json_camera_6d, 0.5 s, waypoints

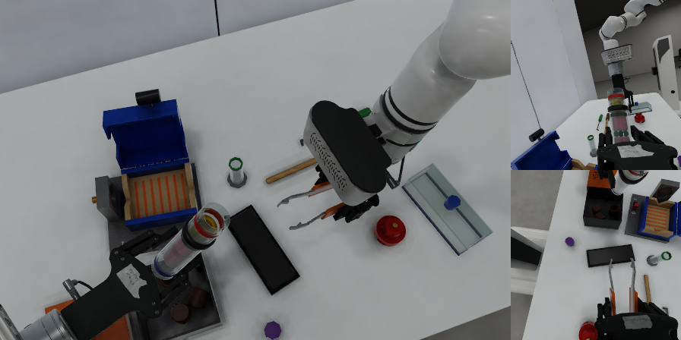R 106 36 620, -21 46 86, -44 -83 34, 40. L -90 96 534, 76 -52 39, 61 78 -14, 34. Camera 679, 0 -40 -92
{"right": {"position": [0.106, 0.036, 0.620], "rotation": [-0.872, 0.307, -0.382, -0.441, -0.832, 0.337], "gripper": 0.040}, "left": {"position": [-0.090, 0.096, 0.534], "rotation": [0.230, -0.341, -0.911, 0.610, 0.780, -0.138], "gripper": 0.034}}

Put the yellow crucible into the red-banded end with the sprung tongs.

{"right": {"position": [0.129, 0.048, 0.698], "rotation": [-0.836, 0.505, -0.217, -0.549, -0.768, 0.330], "gripper": 0.038}, "left": {"position": [-0.083, 0.084, 0.537], "rotation": [0.342, -0.338, -0.877, 0.523, 0.844, -0.121], "gripper": 0.020}}
